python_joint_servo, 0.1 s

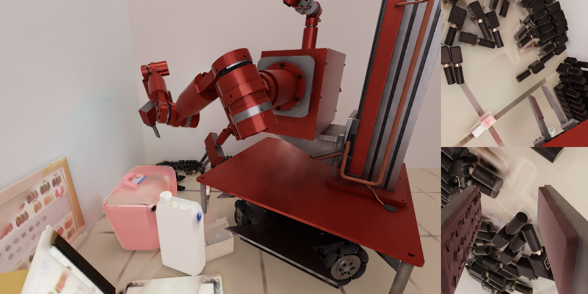R joints -22 101 131 66 35 -55 64, 523 -100 112, 61 -2 -79, -68 49 -54, 29. L joints -152 -108 116 -56 -28 88 -46, 610 80 339, 27 -43 -86, 7 -88 47, 94. Camera -204 735 611, 55 -76 -34, -81 -59 0
right.servo_j([-0.391, 1.763, 2.282, 1.155, 0.610, -0.959, 1.114])
right.gripper.move(0.029)
left.servo_j([-2.648, -1.886, 2.020, -0.971, -0.481, 1.545, -0.803])
left.gripper.move(0.094)

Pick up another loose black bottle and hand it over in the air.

right.servo_j([-0.357, 1.793, 2.171, 1.137, 0.555, -0.832, 0.822])
